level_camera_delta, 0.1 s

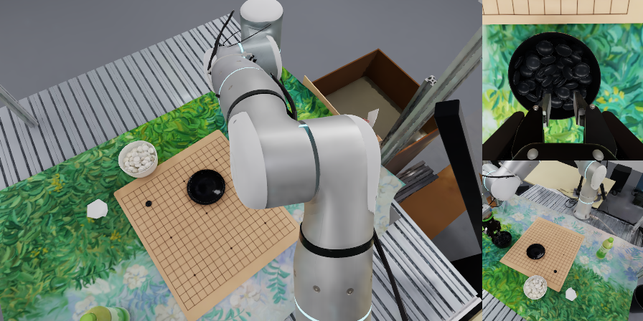R 58 911 600, 4 100 -6, -59 7 80, 29. Camera 996, 0 89 45, 100 0 0

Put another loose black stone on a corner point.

R501507499500500500499
